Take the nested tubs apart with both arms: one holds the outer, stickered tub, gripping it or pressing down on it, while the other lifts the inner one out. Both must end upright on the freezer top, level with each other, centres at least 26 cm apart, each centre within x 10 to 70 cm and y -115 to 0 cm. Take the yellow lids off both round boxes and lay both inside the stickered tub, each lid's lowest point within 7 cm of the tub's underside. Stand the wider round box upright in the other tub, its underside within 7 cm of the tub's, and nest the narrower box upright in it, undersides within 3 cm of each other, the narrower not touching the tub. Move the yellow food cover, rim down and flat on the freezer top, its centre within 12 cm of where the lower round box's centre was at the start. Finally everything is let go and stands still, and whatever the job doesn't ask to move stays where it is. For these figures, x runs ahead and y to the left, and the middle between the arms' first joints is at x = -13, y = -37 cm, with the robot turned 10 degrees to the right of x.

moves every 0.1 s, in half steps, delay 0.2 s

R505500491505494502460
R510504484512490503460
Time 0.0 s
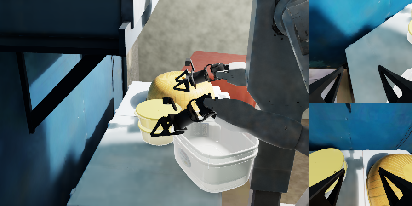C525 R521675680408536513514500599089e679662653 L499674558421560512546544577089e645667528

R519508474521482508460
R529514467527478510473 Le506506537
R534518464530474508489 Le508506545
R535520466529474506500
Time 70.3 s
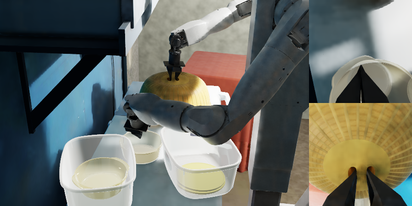C525 R521684710497600499401497490022e618602755 L482713623512591539594502465000e549646523

L499494569
L498494567
L494494564
L493492567
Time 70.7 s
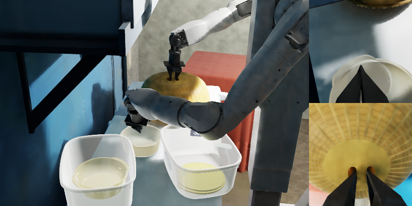C525 R521684710497600499401497490022e618602755 L482713635512591539594502465000e547647533

L493494567
L496494568
L495494566
L497488554
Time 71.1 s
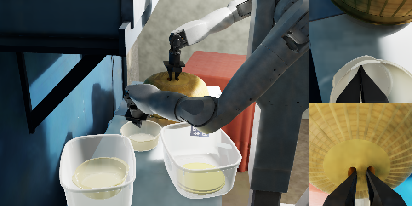C525 R521684710497600499401497490022e618602755 L481713647512591539594502466000e545647544

L497482541
L497464508
L497448479
L495434445500496500540
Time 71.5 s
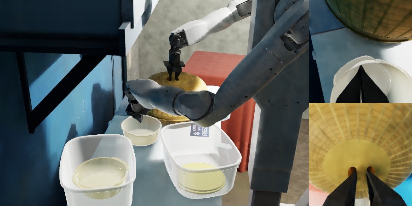C525 R521684710497600499401497490022e618602755 L482710656512591540594502465000e544646549

L490428425503490501540
L494444419503486503531e519508416
L501468420503486501510e528514423
L513490423502488499500
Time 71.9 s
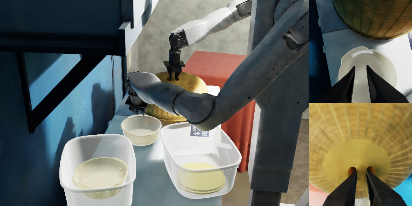C525 R521684710497600499401497490022e618602755 L480695645508590542595505470039e544645538

L517490426503488497500
L508478428504488498500
L498474424503486501500
L496474425503486501500
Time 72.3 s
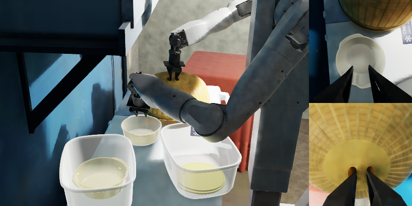C525 R521684710497600499401497490022e618602755 L483692632506589544597504478039e550647525

L500478425504488500500
L503482426504490500500
L502482424502490499500
L499480426502488499500
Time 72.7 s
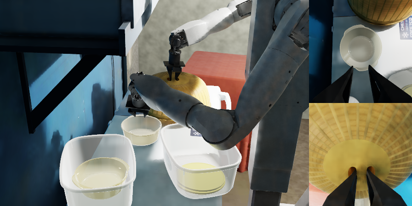C525 R521684710497600499401497490022e618602755 L482686618501588548599506486039e554646513

L497476427503488501500e535500453
L499478426503490501500e536500455
L504486428502492499500
L504486428503492497500
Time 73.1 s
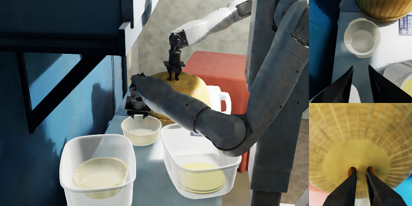C525 R521684710497600499401497490022e618602755 L480680604495587550600508495039e560645502

L500482428504490498500
L494480426502490499500
L497482427502490499500
L497484427502490499500
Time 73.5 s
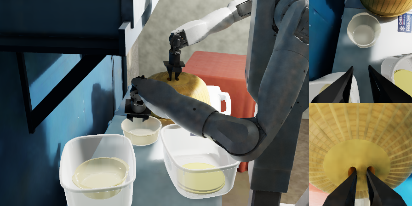C525 R521684710497600499401497490022e618602755 L480677591493586551600507501039e566643493

L495484427503490501500
L495486427504490500500e532490465
L495488427504492498500e532492470
L502498457
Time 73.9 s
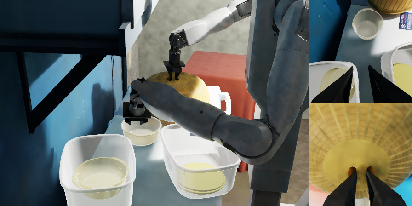C525 R521684710497600499401497490022e618602755 L478673576488584552599508509039e571641486

L501502464501496497500
L496500462504494498500
L494500459504492500500
L494500468501494502500
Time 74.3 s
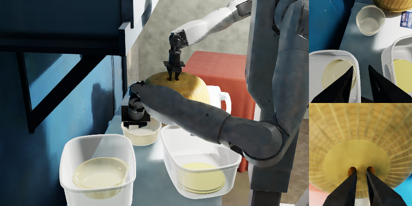C525 R521684710497600499401497490022e618602755 L478672568488584554599506513039e575640482

L500510480500496500500
L499516489502496499500
L500518491
L500516491502498499500
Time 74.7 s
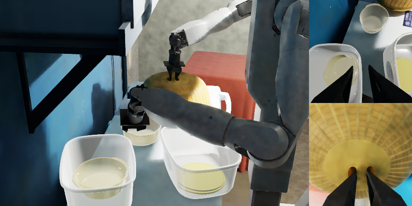C525 R521684710497600499401497490022e618602755 L476673563485583553598507517039e578639480

L497510495502498499500
L497510495502496499500
L497510495
L498508496503498501500
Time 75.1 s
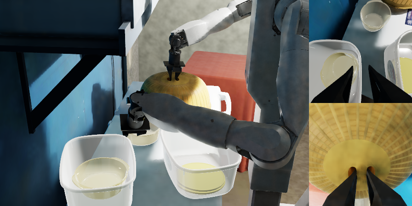C525 R521684710497600499401497490022e618602755 L476677561484583553598507519039e579640480

hold
hold
hold
L500496500
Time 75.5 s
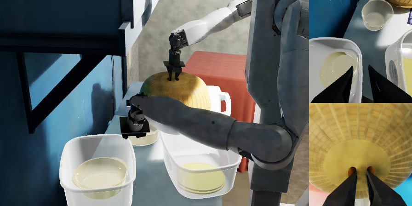C525 R521684710497600499401497490022e618602755 L476678561483583553598507520039e580641480

hold
hold
hold
hold
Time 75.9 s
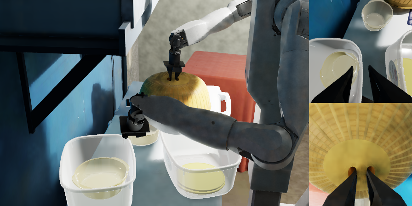C525 R521684710497600499401497490022e618602755 L476678561483583554598507520039e581641481

L497526495
L497550488
L498564490
L504566498
L503540503499500498461
L503514501499500498461
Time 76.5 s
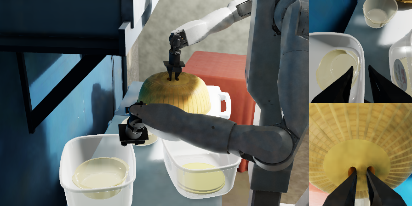C525 R521684710497600499401497490022e618602755 L475687559483582554598507521039e582643482

L500500500500500500476
L498498501500500500490
L498498501500500500490
L499498498500502500490
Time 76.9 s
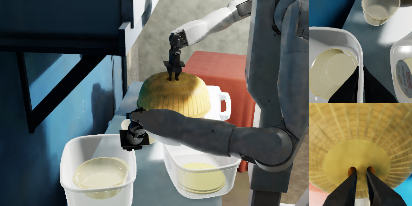C525 R521684710497600499401497490022e618602755 L475690559484583554598506521011e582644483

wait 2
L502496508
L506496513
L514494525
L521494536
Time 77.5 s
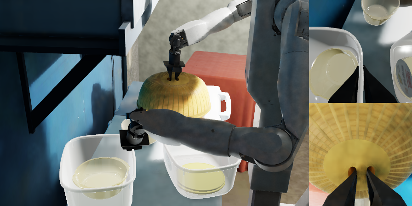C525 R521684710497600499401497490022e618602755 L476690559484583554598506520011e583644483

L526496547
L528498551
L531498552
L531500552
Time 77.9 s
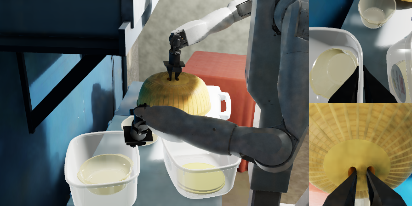C525 R521684710497600499401497490022e618602755 L480689567484583553598506520011e584646484

L531500552
L530500550
L520498533501500502520
L509498514501500502520e508510512
